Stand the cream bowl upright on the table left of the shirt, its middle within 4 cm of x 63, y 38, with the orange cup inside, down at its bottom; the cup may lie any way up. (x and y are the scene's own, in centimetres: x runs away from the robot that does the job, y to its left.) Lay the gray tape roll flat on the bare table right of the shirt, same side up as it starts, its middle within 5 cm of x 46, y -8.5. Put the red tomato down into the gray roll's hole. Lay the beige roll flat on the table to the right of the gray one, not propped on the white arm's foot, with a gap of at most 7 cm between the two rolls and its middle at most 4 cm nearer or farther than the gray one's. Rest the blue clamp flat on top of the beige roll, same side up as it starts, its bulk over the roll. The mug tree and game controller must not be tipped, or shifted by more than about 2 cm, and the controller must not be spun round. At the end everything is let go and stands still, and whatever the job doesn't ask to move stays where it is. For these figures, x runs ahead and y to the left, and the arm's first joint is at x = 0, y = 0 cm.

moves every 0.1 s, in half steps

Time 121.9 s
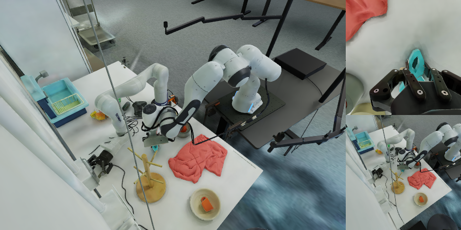C549 R470762410500600500402500479040e563629437

R500500500500500500460
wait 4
R500474500
R500448500
R506406511
R516372522
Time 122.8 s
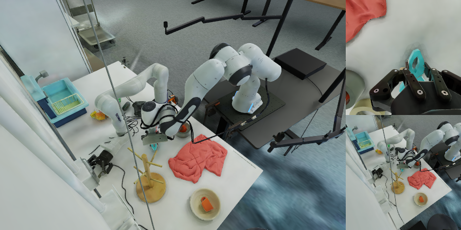C549 R468756410499600499402499479040e564626438

R533388548
R549416569
R562448586
R555476571
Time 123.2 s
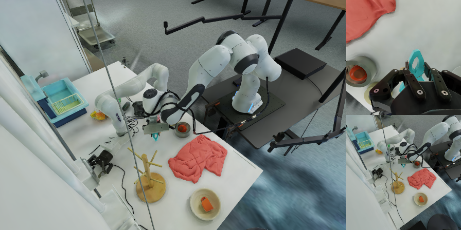C549 R472743419500600499402500481040e569614442

R551488572
R547494571502494500490
R549496581502494502490
R539494567500494502490
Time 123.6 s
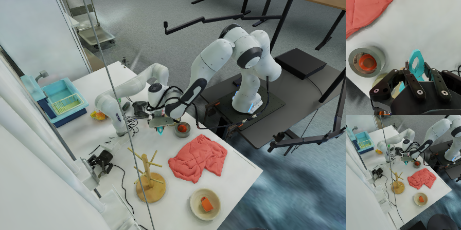C549 R479743430501600500402501481040e572609446

R538490571500494502490
R540488574499494504490
R542488582499494504490
R535490568499494504490
